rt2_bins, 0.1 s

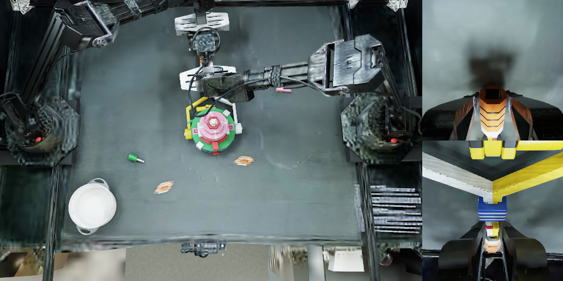R 168 8 28, 52 5 -85, -10 99 -1, 16. L 256 16 23, -23 -5 -97, 10 -99 3, 31. Camera -264 -1 990, 24 0 -97, -1 -100 0

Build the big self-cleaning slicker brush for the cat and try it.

0 128 128 128 128 128 128 255 126 128 128 128 128 128 255
